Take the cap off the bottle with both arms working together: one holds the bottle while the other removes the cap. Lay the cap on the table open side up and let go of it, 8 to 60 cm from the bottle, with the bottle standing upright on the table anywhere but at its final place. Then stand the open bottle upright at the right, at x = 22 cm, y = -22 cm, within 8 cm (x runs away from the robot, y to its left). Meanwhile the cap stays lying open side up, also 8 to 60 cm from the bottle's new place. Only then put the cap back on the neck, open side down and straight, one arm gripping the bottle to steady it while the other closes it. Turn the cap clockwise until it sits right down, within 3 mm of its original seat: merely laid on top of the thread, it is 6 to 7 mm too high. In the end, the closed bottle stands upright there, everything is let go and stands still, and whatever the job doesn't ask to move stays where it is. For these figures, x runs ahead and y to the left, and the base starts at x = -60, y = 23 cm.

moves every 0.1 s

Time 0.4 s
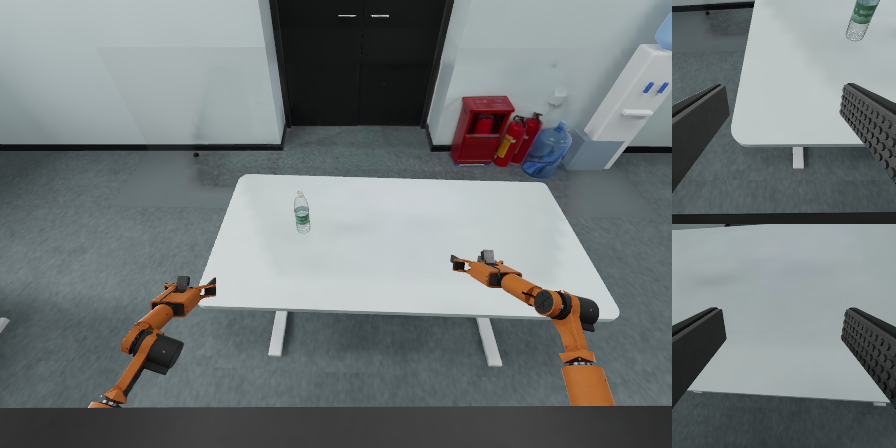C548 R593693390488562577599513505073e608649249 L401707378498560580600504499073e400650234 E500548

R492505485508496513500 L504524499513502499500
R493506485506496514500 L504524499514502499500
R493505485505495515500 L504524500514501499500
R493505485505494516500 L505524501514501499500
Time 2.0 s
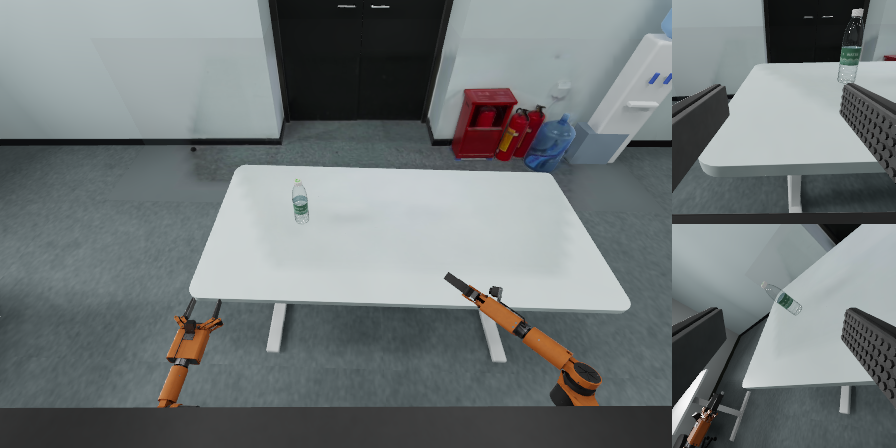C548 R575684367442519579558578523073e617649227 L400727373503507600600501497073e403647266 E500548

R502503499 L503505504509501500500e492525507
R498504495500500506500 L503509502506501500500e493525508
R499504495500500506500 L503509502506501499500e494525507
R504502500 L503505503507501499500e493525505
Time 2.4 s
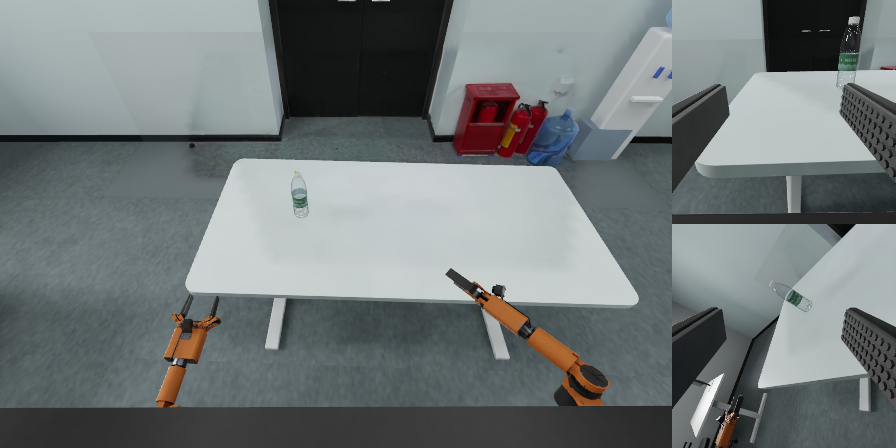C549 R570675363441516579551583522073e613648221 L397720373505499600600500495073e397647266 E500548

R500502497501500505500 L503508502506501500500e494525506
R501503497501500504500 L502508501506501500500
R501503497500500504500 L503507502506501499500
R499503495500500507500 L503510502507501499500
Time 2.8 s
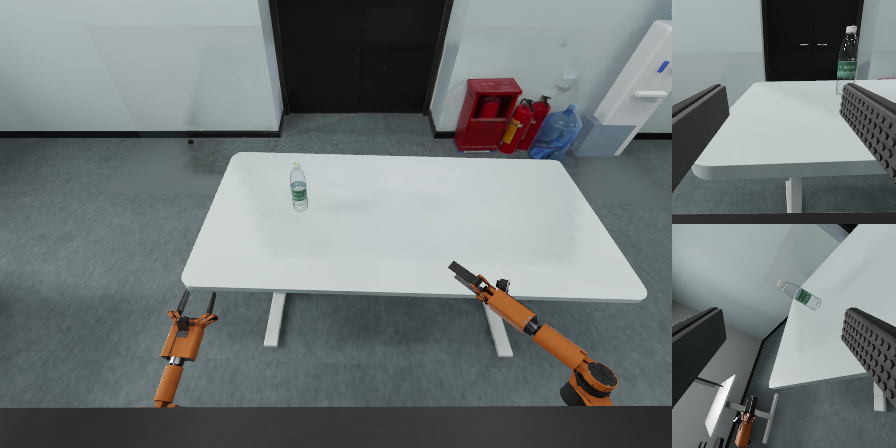C549 R570666360439511579544587522073e617648218 L399714371506492599600500494073e398647266 E500548

R498504494500500508500 L503511501507501499500
R498504495500500507500 L503510501507500499500
R499504496500500506500 L503508502507500499500
R500503497500500505500 L503506502506501500500
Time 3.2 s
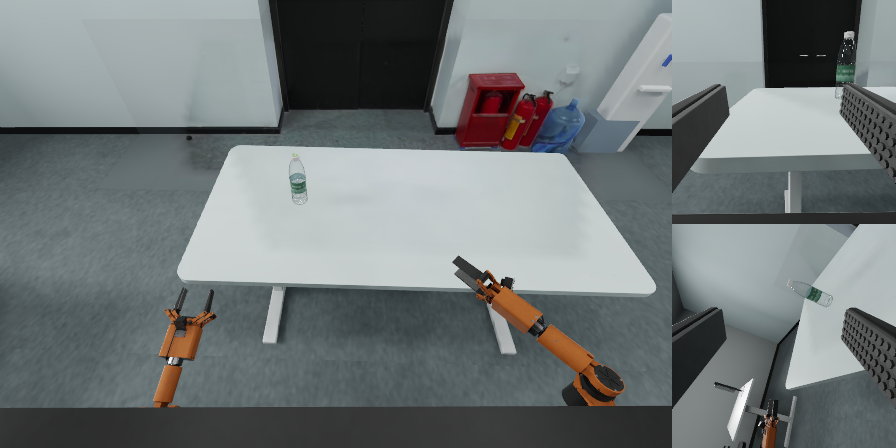C549 R566659355438505579534592521073e613649213 L397711369507485599600500493073e395649265 E500548

R501502499 L503503502504501500500
R501502499500500501500 L503502502503500500500
R501501499500500503500 L504501502503500500500
R501502498500500503500 L503502502503501500500
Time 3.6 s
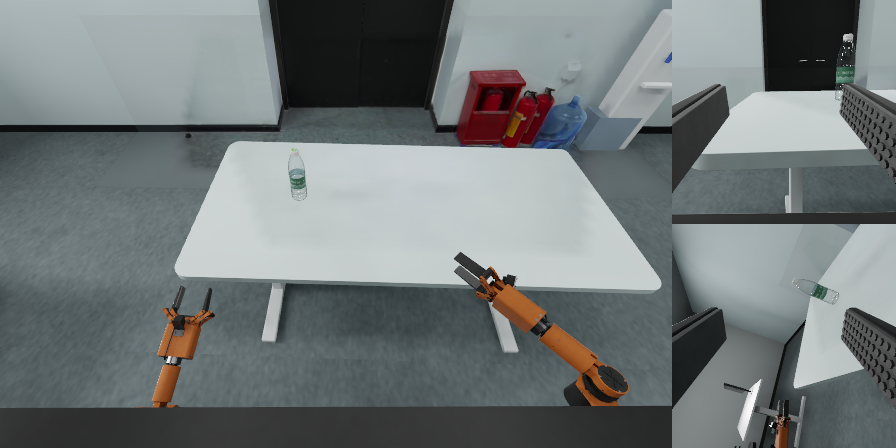C549 R569650359437502578529593521073e619645217 L401704373506482598600500493073e399645268 E500548

R501501498500500503500 L503502502503501499500
R501501499500500503500 L503501502
R503501500 L503500502
R504500501 L503498502
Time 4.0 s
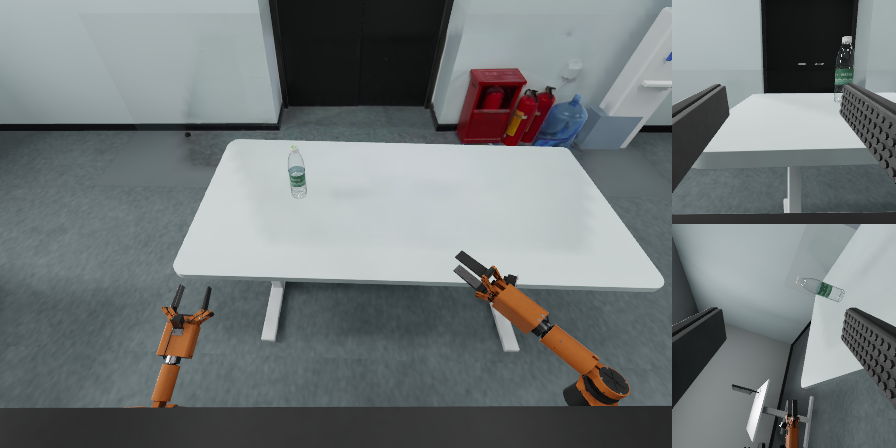C548 R570647356437500578526594521073e619644214 L403702372508481598600499492073e400644268 E500548

R504500502 L504497502
R503500502 L504497502
R503500502 L503497502
R503500501 L502498502
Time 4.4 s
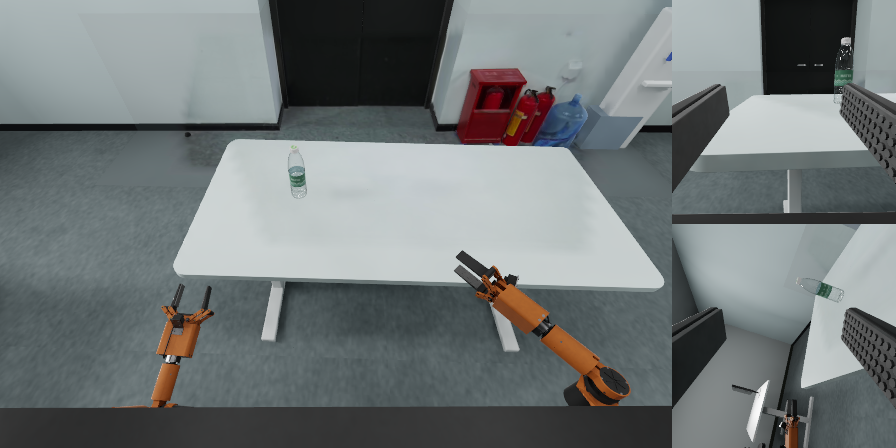C548 R571647356438500578526594521073e619644214 L403701373508480598600500492073e400644268 E500548

R502500501
hold
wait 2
L502502500500500499500e500501498
L506507497498501497500e498503493
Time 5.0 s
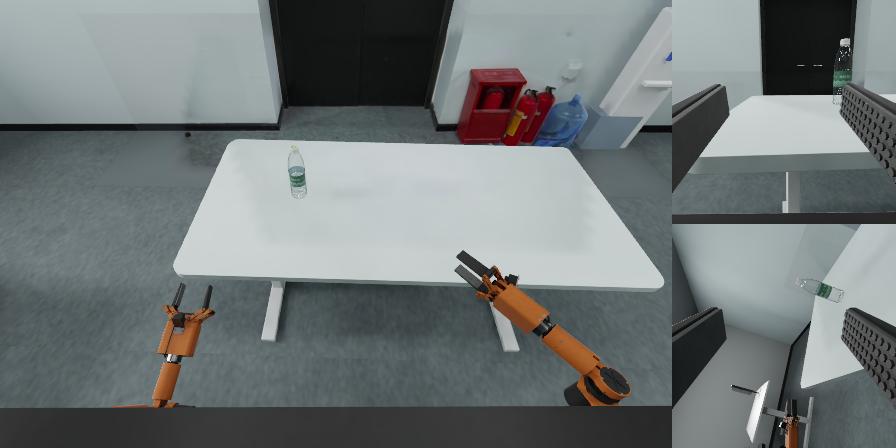C548 R571647356438500578526594521073e619644214 L404701373508480598600498491073e400644267 E500548

L512513495496503495500e496505486
L517518492494504493500e495506479
L521518490493505492500e492508470
L522516488493506491500e488509461
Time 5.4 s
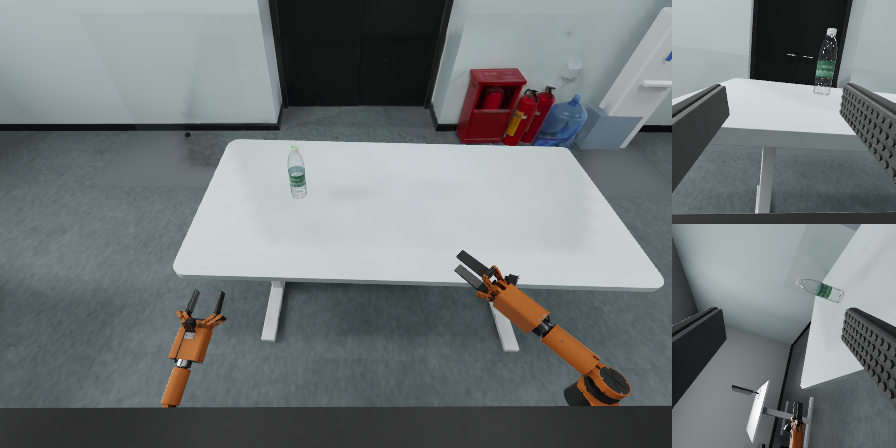C548 R571647356438500578526594521073e619644214 L413707370513487598598486485073e399647258 E500548

L518513486493506492500e491507462
L515506487494505495500e490506458
L508501486494505497500e490504455
L501496487494505499500e490502454
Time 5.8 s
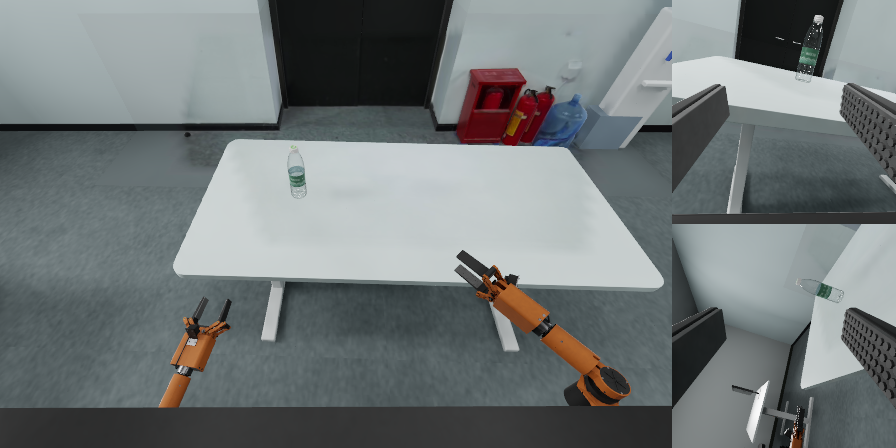C548 R571647356438500578526594521073e619644214 L418708365520495598595477479073e395648241 E500548

L492492487495504503500e491499455
L485489486496503506500e492497457
L478488486496501508500e492495458
L473486487496500510500e493494461
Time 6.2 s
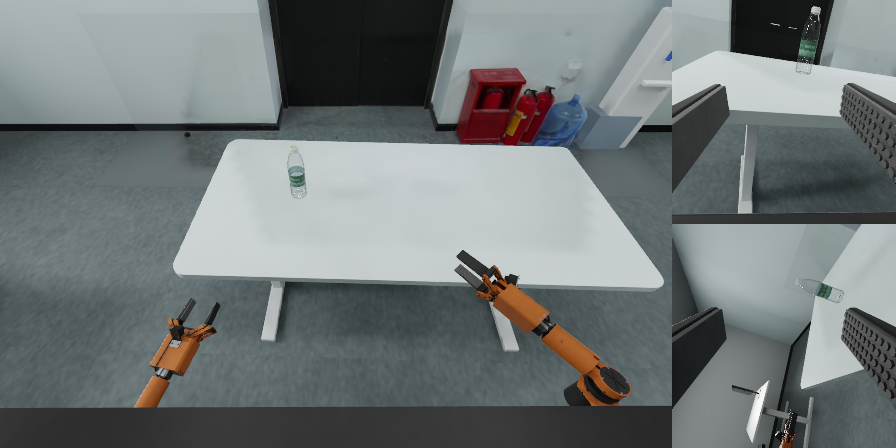C548 R571647356438500578526594521073e619644214 L411703360524503597596484477073e391647224 E500548

L470485488496499511500e494493464
L469486488496499511500e495493469
L473488489497499509500e495493475
L479491492498498508500e497495483
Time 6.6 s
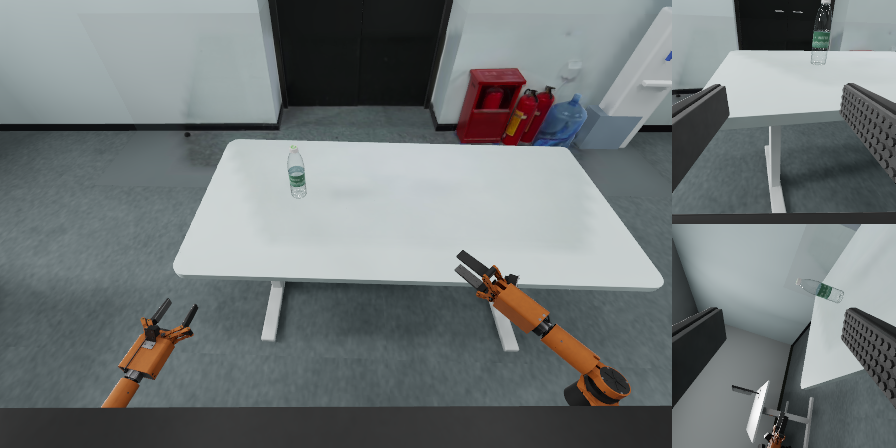C549 R571647356438500578526594521073e619644214 L400697356521510597598497479073e389644212 E500548

L487495495499499505500e498497490
L495499498e499499496
hold
hold
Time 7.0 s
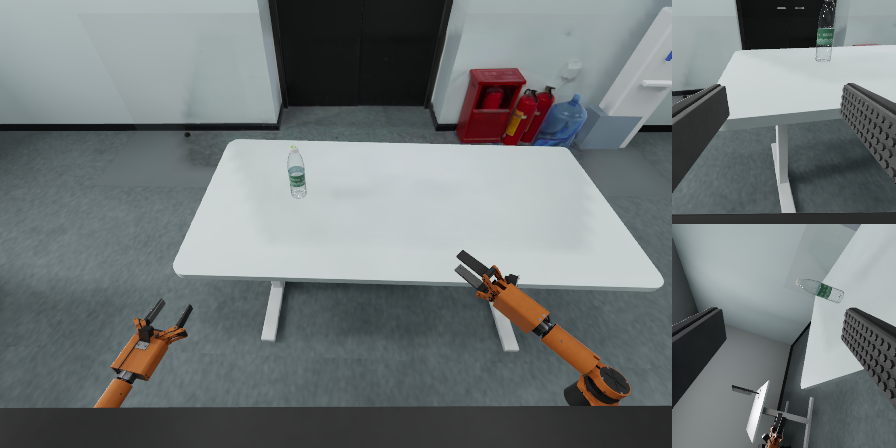C549 R571647356438500578526594521073e619644214 L397696355520511597598500480073e389643210 E500548

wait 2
B504497500
B508495500
B513492500
B516490500
B517489500
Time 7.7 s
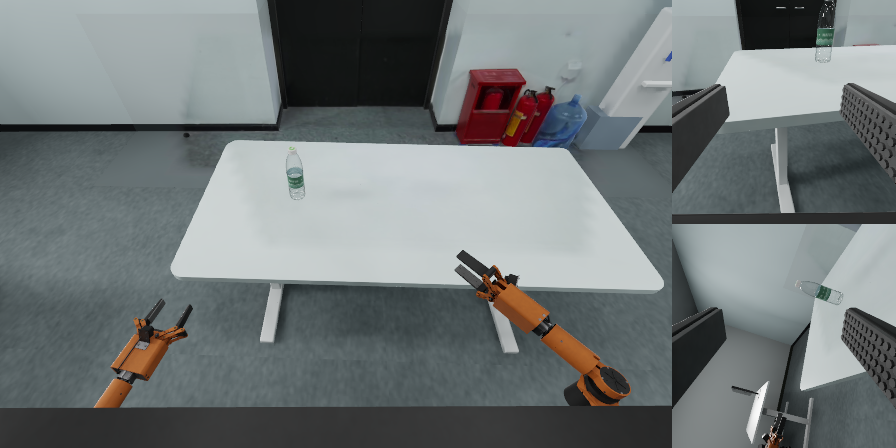C549 R567650357438500579526594521073e615647215 L394699356521511597598500479073e384646211 E500548

B517489500
B517489500
B517490500
B517490500
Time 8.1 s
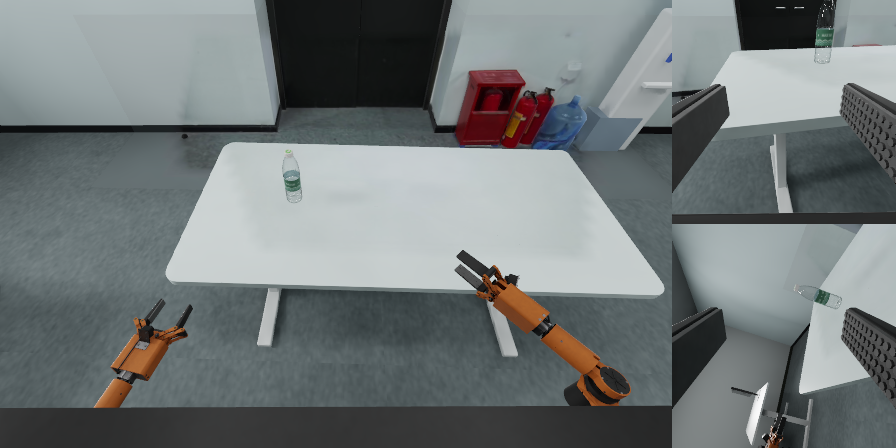C548 R566648356438500578526594521073e614645213 L393697355520511597598500480073e384645210 E500548

B517490500
B517489500
B517489500
B517489500
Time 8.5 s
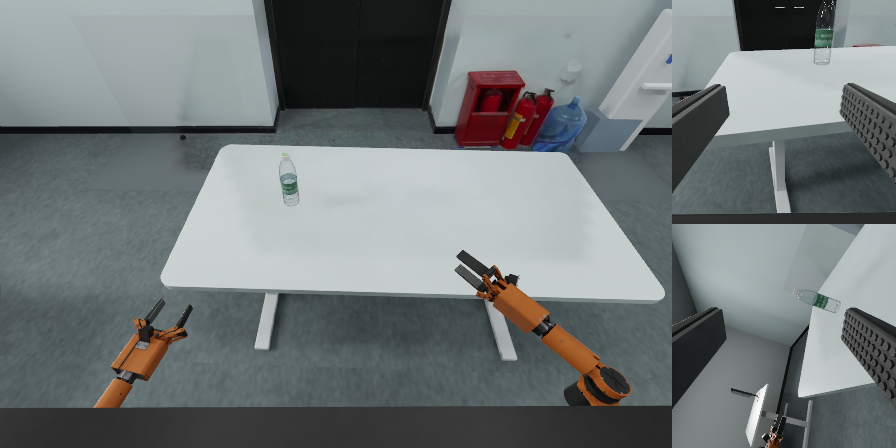C548 R568649357437500578526594521073e616646215 L394698355520511597598500480073e386645210 E500548

B517489500
B517489500
B517489500
B517489500
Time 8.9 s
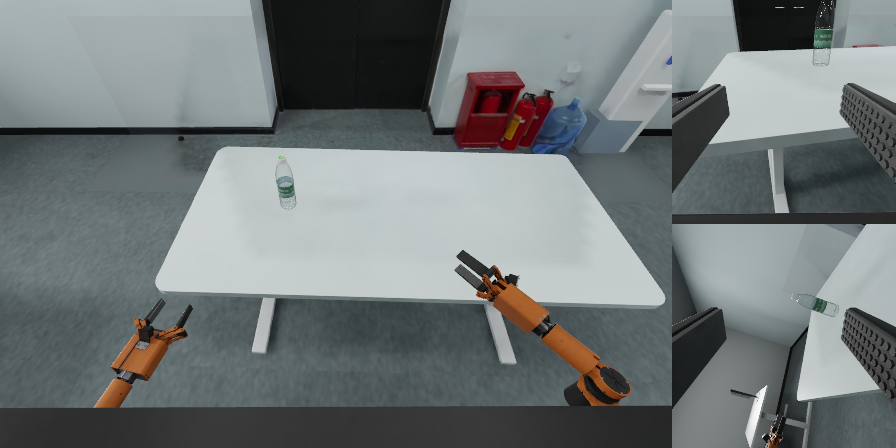C548 R568647361439500579526594520073e615644219 L394695362521511597598500479073e384643217 E500548

B517490500
B517490500
B517490500
B517489500
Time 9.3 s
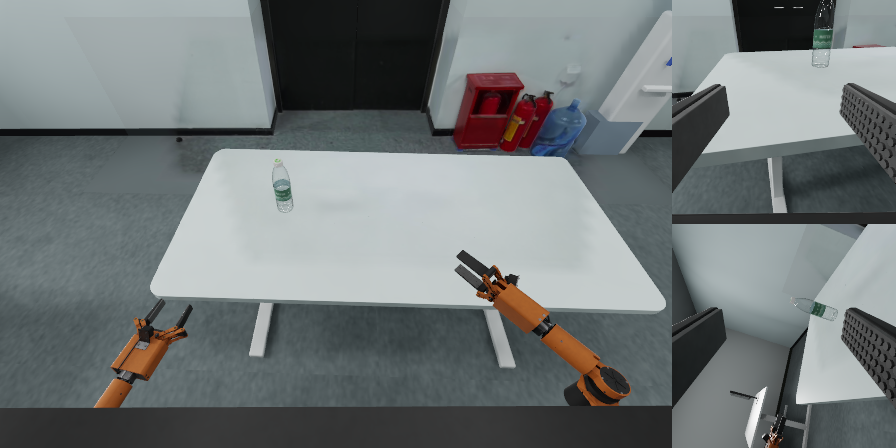C549 R566648355438500579526594520073e613645213 L392697355521511597598500479073e383645210 E500548

B517489500
B517489500
B517489500
B517489500
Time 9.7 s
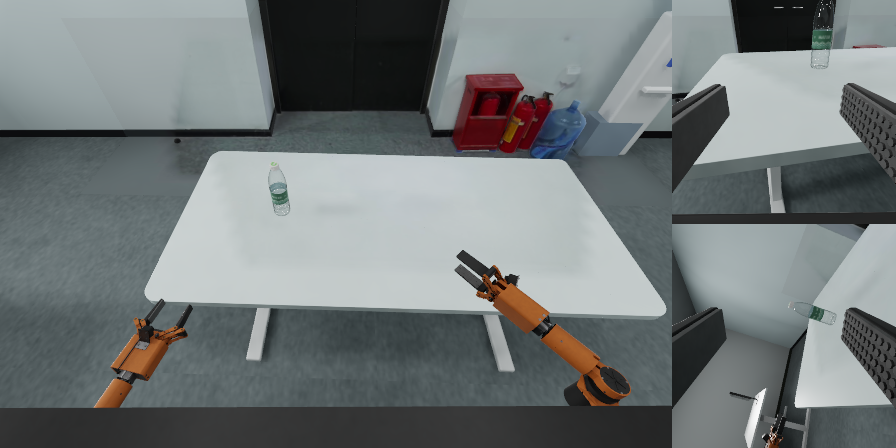C549 R565650355438500579526594520073e612647213 L391699355521511597598500479073e382646210 E500548

B516489500
B517490500
B517490500
B517490500
